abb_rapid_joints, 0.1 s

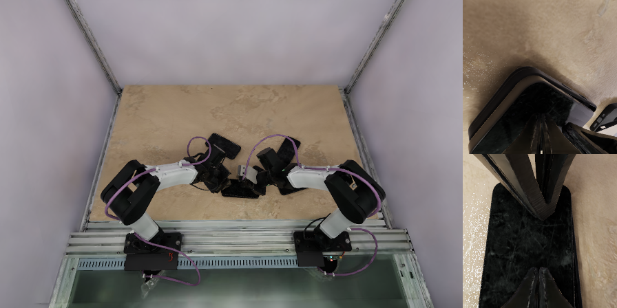R joints 40 92 37 -2 -27 -35, 214 -28 33, 8 66 -75, 99 -12 0, 0. L joints -43 93 45 -16 19 -85, 222 33 35, 10 -52 -85, 60 -65 47, 0. Camera -172 34 970, 49 -1 -87, -1 -100 1
T_ROB_R: MoveAbsJ [39.6,91.5,36.9,-2.0,-27.1,-35.4], vmax, fine, tool0;
T_ROB_R: g_MoveTo 0.0;
T_ROB_L: MoveAbsJ [-42.7,93.2,45.2,-15.6,18.6,-85.1], vmax, fine, tool0;
T_ROB_L: g_MoveTo 0.0;

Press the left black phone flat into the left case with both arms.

T_ROB_R: MoveAbsJ [39.5,92.5,36.2,-0.6,-27.1,-35.5], vmax, fine, tool0;
T_ROB_L: MoveAbsJ [-42.6,93.9,44.6,-14.7,18.6,-85.0], vmax, fine, tool0;
